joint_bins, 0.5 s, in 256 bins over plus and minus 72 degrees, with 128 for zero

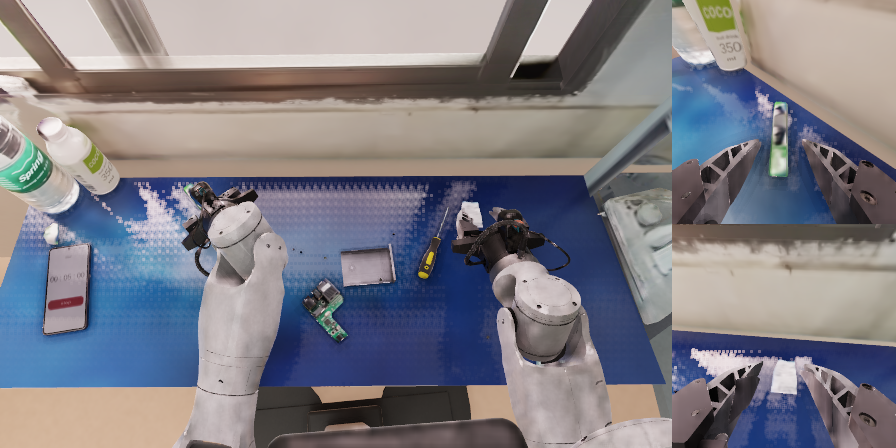R joints -121 -80 98 -127 13 38 -1, 395 -253 53, 85 1 -53, 1 -100 0, 51. L joints 90 -90 -77 -106 -42 38 71, 454 244 22, 56 44 -70, 62 -79 0, 51. Camera 99 26 794, 37 -2 -93, -6 -100 0

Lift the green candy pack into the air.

128 128 128 127 128 130 128 168 129 127 127 129 131 128 125 0
